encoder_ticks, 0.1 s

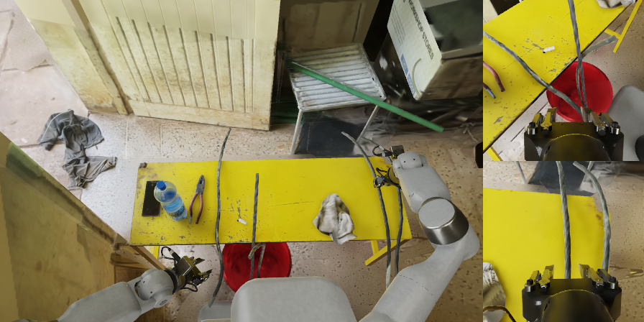R joints 29 45 -115 47 111 -40 -16, 593 -523 615, 20 -4 -98, 7 -100 6, 43. L joints 38 -13 42 -128 -55 29 -10, 298 161 633, 36 -40 -84, -76 -65 -2, 44. Camera 40 20 1912, 47 0 -88, -3 -100 -2
2378,2566,743,2577,3309,1598,1869,43,2480,1903,2522,591,1421,2379,1932,44

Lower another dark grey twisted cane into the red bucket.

2310,2596,750,2500,3317,1618,1836,44,2480,1903,2522,591,1421,2379,1932,44
